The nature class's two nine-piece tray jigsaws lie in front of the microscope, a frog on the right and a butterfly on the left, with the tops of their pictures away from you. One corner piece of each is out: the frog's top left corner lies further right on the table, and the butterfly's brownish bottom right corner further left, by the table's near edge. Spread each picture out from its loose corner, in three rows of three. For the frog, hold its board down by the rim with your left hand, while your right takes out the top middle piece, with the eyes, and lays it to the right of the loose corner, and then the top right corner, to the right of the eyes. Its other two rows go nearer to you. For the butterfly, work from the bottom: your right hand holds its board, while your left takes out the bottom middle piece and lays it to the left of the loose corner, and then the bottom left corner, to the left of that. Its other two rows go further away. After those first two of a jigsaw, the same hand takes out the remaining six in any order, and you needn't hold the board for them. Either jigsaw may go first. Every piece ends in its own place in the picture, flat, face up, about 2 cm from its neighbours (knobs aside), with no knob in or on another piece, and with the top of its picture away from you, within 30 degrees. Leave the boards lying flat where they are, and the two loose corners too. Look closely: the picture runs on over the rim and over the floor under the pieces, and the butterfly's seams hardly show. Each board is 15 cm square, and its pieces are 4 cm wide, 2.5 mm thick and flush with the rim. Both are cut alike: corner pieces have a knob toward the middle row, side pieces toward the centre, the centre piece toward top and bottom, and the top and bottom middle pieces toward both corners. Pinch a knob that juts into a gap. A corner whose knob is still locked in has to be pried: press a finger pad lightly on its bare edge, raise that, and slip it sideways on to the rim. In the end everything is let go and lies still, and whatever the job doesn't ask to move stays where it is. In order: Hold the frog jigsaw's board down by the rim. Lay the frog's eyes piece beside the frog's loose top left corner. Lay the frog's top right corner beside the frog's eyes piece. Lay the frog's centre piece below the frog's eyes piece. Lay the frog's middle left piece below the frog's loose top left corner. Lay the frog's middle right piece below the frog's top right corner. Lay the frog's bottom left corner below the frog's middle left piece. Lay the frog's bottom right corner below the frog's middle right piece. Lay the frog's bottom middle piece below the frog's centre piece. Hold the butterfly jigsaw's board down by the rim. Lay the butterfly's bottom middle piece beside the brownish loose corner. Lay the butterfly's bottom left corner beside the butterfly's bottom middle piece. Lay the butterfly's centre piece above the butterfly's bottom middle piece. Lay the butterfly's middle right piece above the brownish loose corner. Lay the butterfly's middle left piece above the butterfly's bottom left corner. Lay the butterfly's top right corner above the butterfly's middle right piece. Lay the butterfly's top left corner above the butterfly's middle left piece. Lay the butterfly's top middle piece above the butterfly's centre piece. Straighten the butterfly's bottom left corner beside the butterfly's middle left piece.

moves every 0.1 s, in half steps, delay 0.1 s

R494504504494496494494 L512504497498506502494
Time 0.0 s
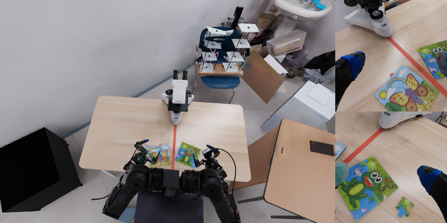C563 R550784328462544581587488548093e571743236 L481773333561529573575505435093e435743245

R491508509489490489494 L522508494496512504494
R483512517483482483488 L537520487495522508488
R479520520476478478488 L547530484495530510488
R474532526474472472488 L559550481491536513488e478518556
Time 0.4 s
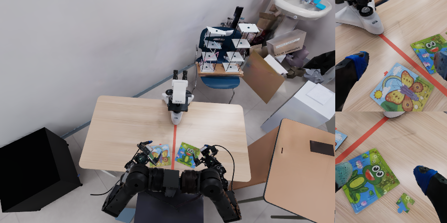C563 R548788330461557572583487555081e574745241 L487776331568535565567506426081e433744248

R470546528470468470488e541522595 L563568481489538515488e481526568
R472562532467468468488e529526612 L569586479489542517488
R474574532465466465488 L573596478489544517488
R472580530463468465488 L571604481489542517488
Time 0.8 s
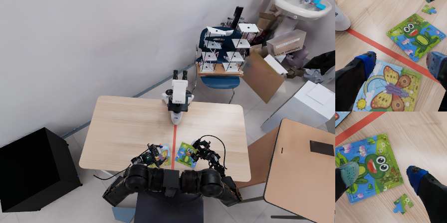C563 R542799335462580547565487575064e578750259 L499792325578548540542506409063e432750261

R464580533466472471488 L571608481489540515488e535542590
R464578529470474476488e462514609 L561602483489536513488e535532590
R472574526472476478488e464502603 L551596486491534515488
R481558517479482482488 L542574493493524511488
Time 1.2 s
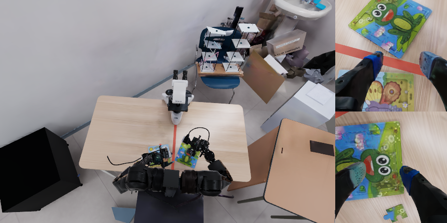C563 R537815340474595519546495589046e572755280 L512813321580559513515502401045e439758276

R479544514483486487488 L534558493494518506488
R486534505491492493488 L516542497498510504488e517502545
R490528503498498498488e496490526 L506530500500502502488e505496536
R492516499498500502490e505490518 L502516502502502500488
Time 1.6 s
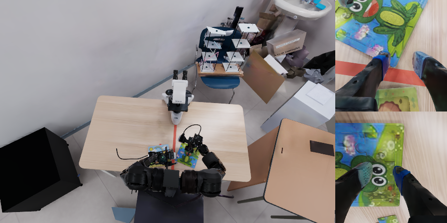C563 R535824342481598508539500592028e566755291 L518823319579562503504499400027e446761284

R502504502500500498495 L498508504500500500488
R510502503 L500502504500500500489
R508502501 L502500502500500500491
R508500501 L502500502500500500493
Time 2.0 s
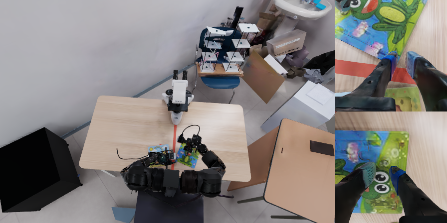C563 R533825342480598507538501592022e566754293 L517825319578562502504499400009e446761286

R506500502 L504498502500500500495
R506500502
R506500500
R504500500
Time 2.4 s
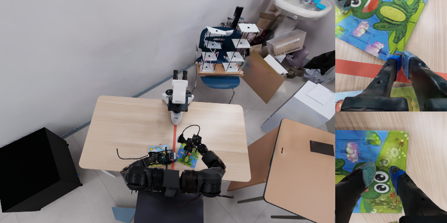C563 R533825342480598508539501592022e566754293 L517825319578562502504499400000e446761287

hold
hold
hold
R500502500 L502504504
R498502502 L505506508
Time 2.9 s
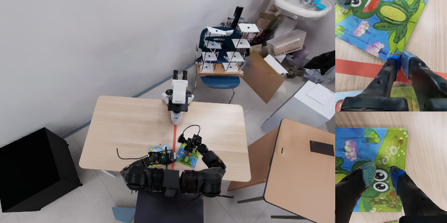C563 R534825342481598508539500592022e566754293 L517825319578563503504499400000e446761287

R496504502 L503508508
R496508502e507488515 L502510502
R492504503e509486517 L496514498e495494516
R502502502 L492514499e493492519
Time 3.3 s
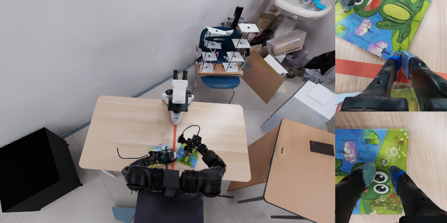C563 R533826342481598507539501592022e567753294 L518827320579562502504498400000e447761288

R504502502 L490510501
L488508503
L492508501
L492508501
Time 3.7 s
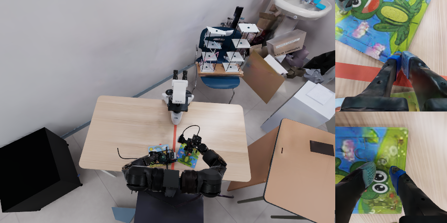C563 R534826342482598508539500592022e567752295 L519827320579561502503498400000e447760290

L492508501
L492508501
L492506501
L492506501
L492506501
L494506500
L494506500
R498504498 L494506500
R496510498 L494506500
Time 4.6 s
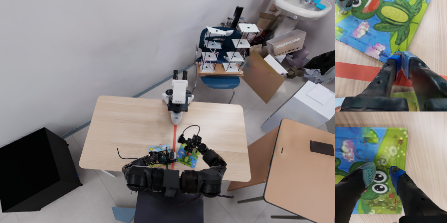C563 R534826342482598508539500592022e567752295 L518827320580561502504499400000e447760290

R496510498 L494506500
R494508496 L494504500
R488504499e501494510 L494504500
R488504497e501494510 L494504500
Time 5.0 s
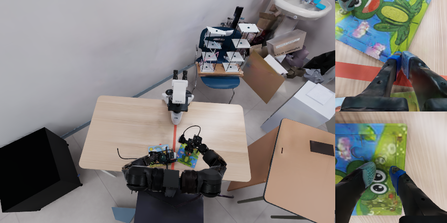C563 R535828342481598508540500592022e567752295 L518827320580560502504499400000e447760290

R496504496 L494506500
L494504500
L494504500
R496500498 L494504500
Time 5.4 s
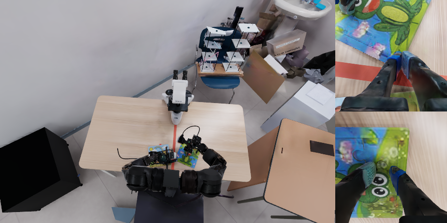C563 R534828342482598508539500592022e567752296 L518827320580560502504499400000e447760290

L494504500
L494504500
R498502498 L494504502
L494504502
L494504500
L494506500
L494504500
L494504500
L494504500
L494504500
L494504500
L494504500
R498502500500500500494 L494504500
R498500500500500500494 L494504500
R500500502500500500489 L496504500
R500500502502500500490 L496504500
R502500500502500500493 L496504500
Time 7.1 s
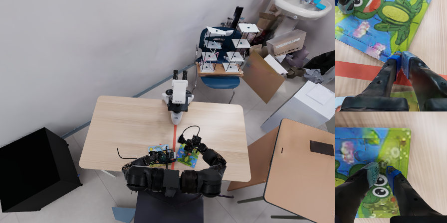C563 R534828342481598508539500592012e567752296 L518827321579561502504499400000e447760291

R502500500500500500493 L496504500
R502502498500500500495 L496504498
R500500498500500500504 L496504498
R496496500 L496504498
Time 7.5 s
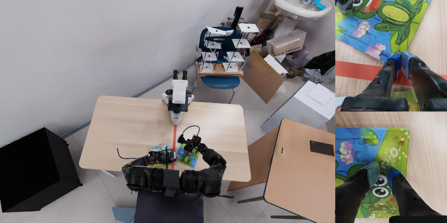C563 R534828343481598508539500592012e567752296 L518827321579561502504499400000e447760291

R494492500500498502500 L496504498
R494490500 L496504500
R496488502 L496504498
R500486502 L496504498
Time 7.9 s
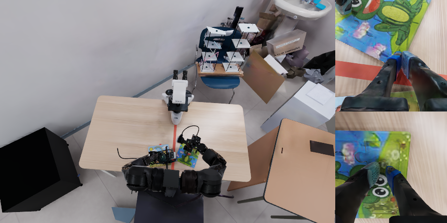C563 R533827342482598508538499593012e568751297 L518827321579561502504499400000e447760291

R500484502e517484507 L496504498
R524480496502498502500e536476501 L496504498
R562480495504492498500 L496504500
R599484484504488496500 L496504498
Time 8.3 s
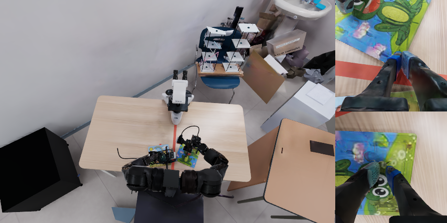C563 R535824341479597508536500593012e573748295 L518827321579561502504499400000e447760291

R616488475504484496500 L496504498
R634492470504484496500 L496504498
R640498463502482496500 L496504500
R637502461500484496500 L496504498
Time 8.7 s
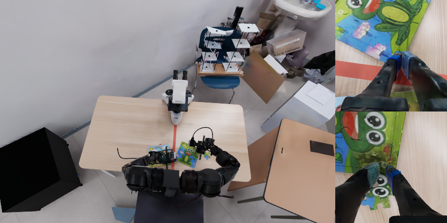C563 R558822336478597509521496598012e584741290 L518827321579561502504499400000e447760291

R632504464500488494500 L496504498
R606508472500490494500 L496504498
R583510484502494496500 L496504498
R548510494 L496504498
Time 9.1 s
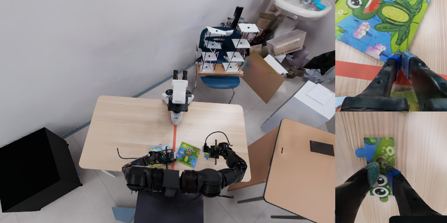C563 R577825329478597506511496599012e588737287 L518827321579561502504499400000e447760291

R528510500 L496504500
R506506506 L496504500
R496504506 L496504498
R490502507 L496504498
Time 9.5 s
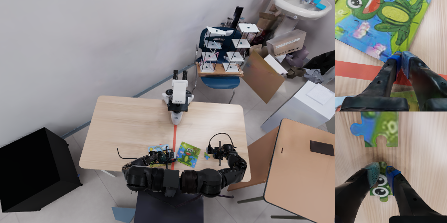C563 R582827328481598507513496599012e588737287 L518827321579561502504499400000e447760291

R492500507e496510496 L496504498
R494500506e496510496 L496504498
R488500505 L496504498
R492500503 L496504498
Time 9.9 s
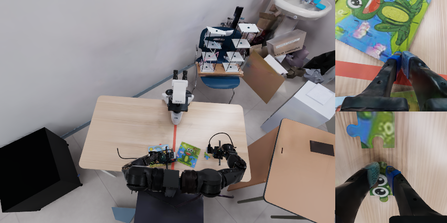C563 R582827329481598508513494599012e588738287 L518827321579561502504499400000e447760291

R494498504 L496504498
R496500502 L496504500
L496504498
L496504498
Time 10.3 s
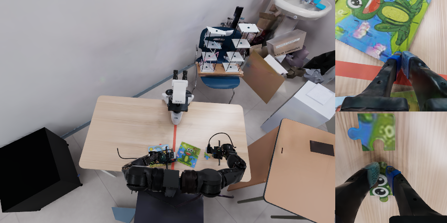C563 R581827329480598508513495599012e588738287 L518827321579561502504499400000e447760291

L496504498
L496504500
L496504500
L496504498
L496504498
L496504498
R497500492 L496504498
R495500486 L496504498
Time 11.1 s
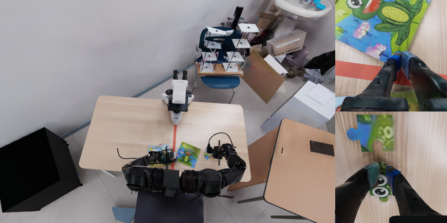C563 R581827329480598508513495599012e588738287 L518827321579561502504499400000e447760291

R501502488 L496504498
R516504495 L498504498
R520500498500502496514 L496504498
R516498499500502496509 L496504500
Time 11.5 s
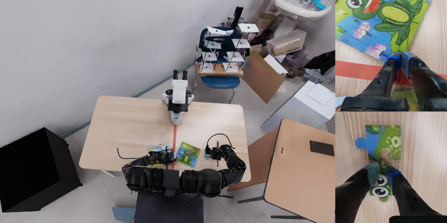C563 R578828328479598507512495599014e588738286 L518827321579561502504499400000e447760291

R510484501 L496504498
R510472501 L496504498
R510472503502514498500 L496504498
R510478505500528496500 L496504498
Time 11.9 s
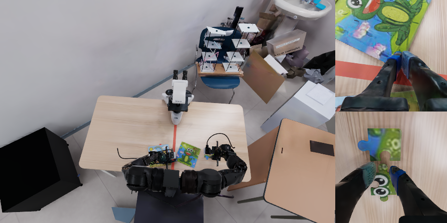C563 R577825329479597508515495599021e589738285 L518827321579561502504499400000e447760291

R496484504498542498540 L496504498
R488486507500552498540 L496504498
R485488511500564498530 L496504498
R479490512498574498511 L496504498
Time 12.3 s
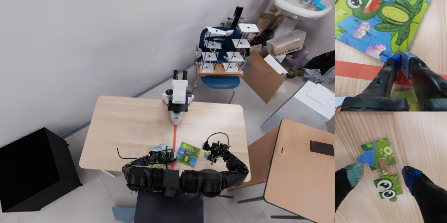C563 R573823330481597513545497589058e589738282 L518827321579561502504499400000e447760291

R471492514498580500500e495510492 L496504498
R455496517498582504500e486520497 L496504498
R447498518498584504500 L496504498
R447500516498586504500 L496504498
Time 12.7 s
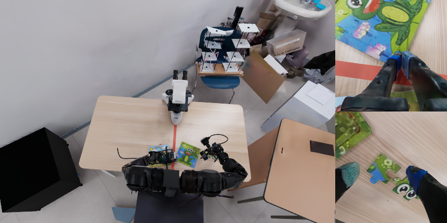C563 R566822334493598521592498540064e586743280 L518827321579561502504499400000e447760291

R449500514498580504500 L496504498
R453502514498576504500 L496504498
R459504513498566504500 L496504498
R465506511496560504500 L496504498
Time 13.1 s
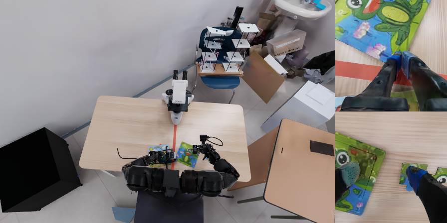C563 R558822338502597523600500492064e579750281 L518827321579561502504499400000e447760291

R474510506496546502500e450536498 L496504498
R482514503498534502500e451532494 L496504498
R490518497496522504500 L496504498
R500518496498508500500 L496504498
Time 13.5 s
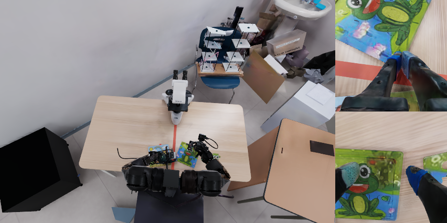C563 R551824339505598520593502462064e570756281 L518827321579561502504499400000e447760291

R506514500 L496504498
R502510498 L496504498
R502504498e485508493 L496504498
Re487508493 L496504498
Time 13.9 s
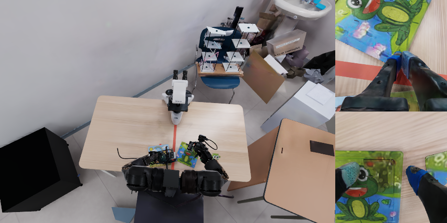C563 R553826339507598520592501462064e569757281 L518827321579561502504499400000e447760291

R498502496 L496504498
L498504498
L496504498
L496504498
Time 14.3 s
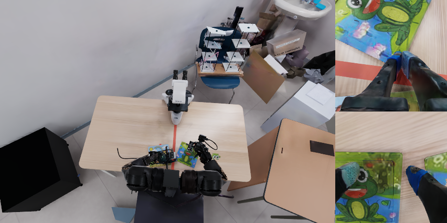C563 R553826339507598520592501461064e567758280 L518827321579561502504499400000e447760291

L496504498
L496504498
L496504500
L496504498
R500506496 L496504498
R500510494 L496504498
R500508496 L496504498
R500508498 L496504498
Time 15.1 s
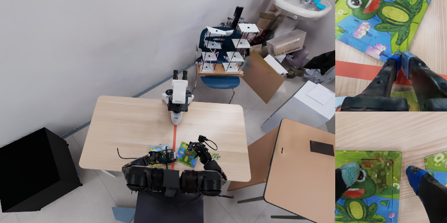C563 R553827338507598519592501461064e567758280 L518827321579561502504499400000e447760291

R500508502e479510492 L496504498
R500506500e481510491 L496504498
R496504496 L496504500
R500502496 L496504498
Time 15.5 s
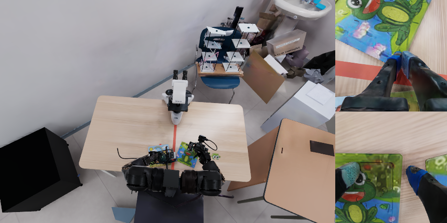C563 R553828339508598521592501462064e565759279 L518827321579561502504499400000e447760291

R500502496 L496504498
R500502496 L496504498
R500502496 L496504498
R500502496 L496504498
L496504498
L496504498
L496504498
R500502498498498500495 L496504498
R500502498498498500495 L496504498
R502502498498500500494 L496504498
R502500498500500500494 L496504498
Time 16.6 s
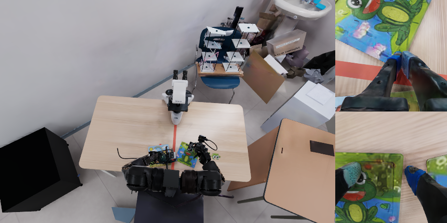C563 R552828339507598521593502462060e565759279 L518827321579561502504499400000e447760291

R502500498500500500494 L496504500
R502500500500500500494 L496504498
R502500500500500500494 L496504498
R502500500500500500494 L496504498
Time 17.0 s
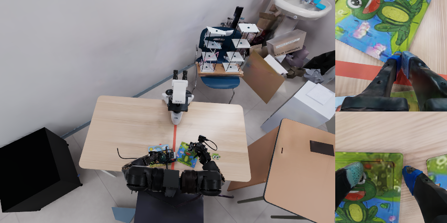C563 R553828339507598520592502462053e565759279 L518827321579561503504499400000e447760291

R502502500500500500494 L496504498
R500502500500500500494 L498504498
R500500500500500500495 L498504498
R500500500500500500495 L496504498
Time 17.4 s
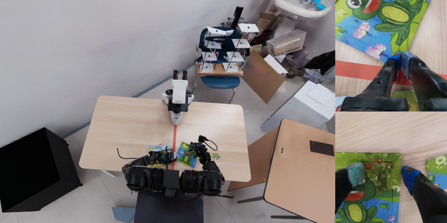C563 R553828339507598520592502461052e565759279 L518827321579561503504499400000e447760291

R500500500503498510507 L496504498
R500498500507500517500 L496504498
R500494498510500525500 L498504498
R502492496510498527500 L498504498
R504496496507508517500 L498504498
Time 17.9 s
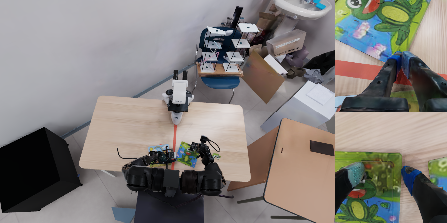C563 R552827339492596526591518462052e565760276 L518827321579561503504499400000e447760291

R504500500502518506500e485508485 L498504496
R504500500500522500500e477510490 L498504496
R502502500500524500500 L498504496
R502504500495514492500 L498504496
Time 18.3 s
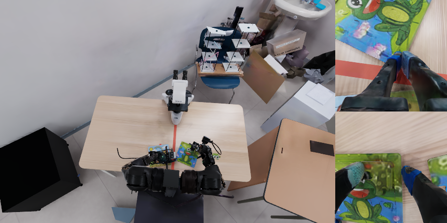C563 R553827340493596528586520453052e564760274 L518827321579561503504499400000e447760291

R500506500489506483500 L498504496
R498504498491502487514 L498504494
R500502498496502494508e478506504 L498504496
R502500498e478508496 L498504496
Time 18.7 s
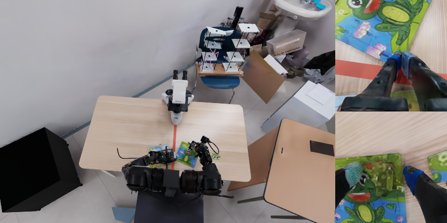C563 R553828340502597524586511450062e562761276 L518827321579561503504500400000e447760291

R500498500500504504500 L498504496
R500490500 L498504496
R502480500 L498504496
R496480494502502496495 L498504496
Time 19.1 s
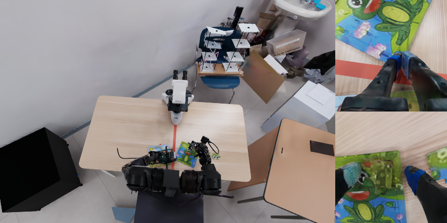C563 R552827338500598522585512448061e559762275 L518827321579561503504500400000e447760291

R494482494501504490495e475508484 L498504496
R485488485499504490494e463510483 L498504496
R471490486500506496494 L498502496
R477492490500504496494 L498504496
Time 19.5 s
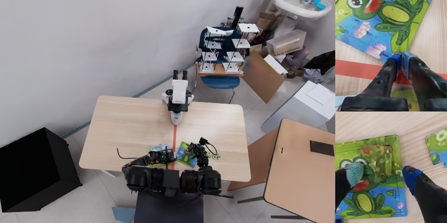C563 R550826334506598519584505446054e555763272 L518827321579561503504500400000e447760291

R486490497502504494494 L498504496
R486492499502504496494e461506491 L498504496
R486494499502502498494e455506489 L498504496
R484496497502504500494 L498504496
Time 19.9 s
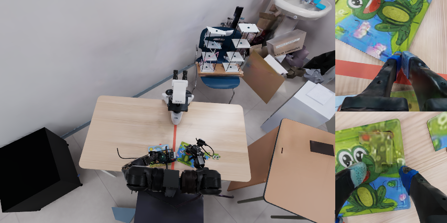C563 R547826332510598517583501444046e551764270 L518827321579561503504500400000e447760291

R492494499502504496494 L498504496
R494492504502502498494 L498504496
R495494508504500500494e474502498 L498504496
R501498510506500500494e470502498 L498504496
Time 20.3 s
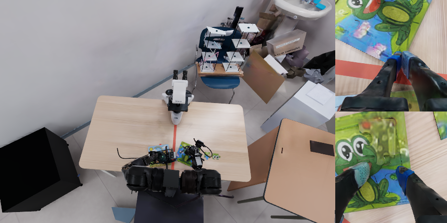C563 R545826330512598515582499443037e547764269 L518827321579561503504500400000e447760291

R497498508504504502494 L498504496
R505496510504502500494 L498502496
R505494512504502500494 L498504496
R505492512504502498494 L498504496
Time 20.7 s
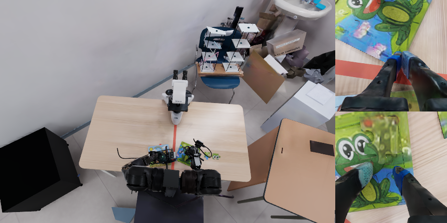C563 R545827329511598515582499443028e544764269 L518827321579561503504500400000e447760291

R505492512504500498494 L498504496
R503492512506500500495 L498504496
R503494510 L498504496
R505496508 L498504496
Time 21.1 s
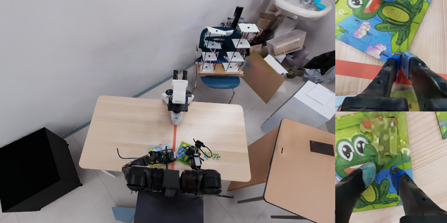C563 R545827330511598516582499443022e544764269 L518827321579561503504500400000e447760291

R500498504 L498504496
L498504496
R500498506 L498504496
R501500508500498500500 L498504496
R501504508 L498504496
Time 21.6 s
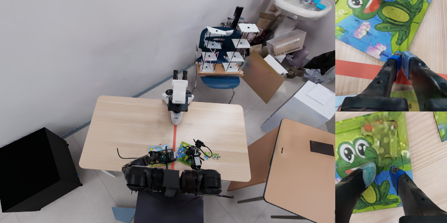C563 R545826331512598517582500443021e544764269 L518827321579561503504500400000e447760291

R500508502 L498504496
R500510498 L498504496
R500508498 L498504496
R498504500 L498504496
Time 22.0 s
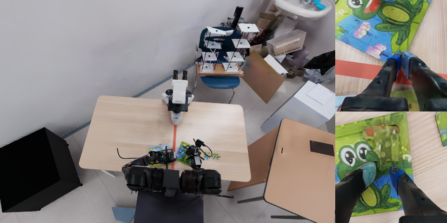C563 R545827332512598517582500443021e544764270 L518827321579561503504500400000e447760291

Re488500501 L498504496
Re488500501 L498504496
R498502498 L498504496
R500504496 L498504496
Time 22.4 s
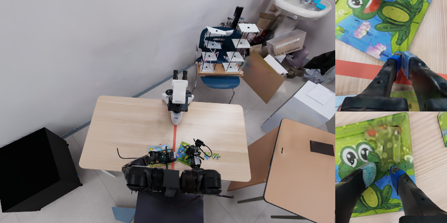C563 R545827332511598517582500443021e543764270 L518827321579561503504500400000e447760291

L498504496
L498504496
L498504496
L498504496
R500504500 L498502496
R500502500500500500494 L498504496
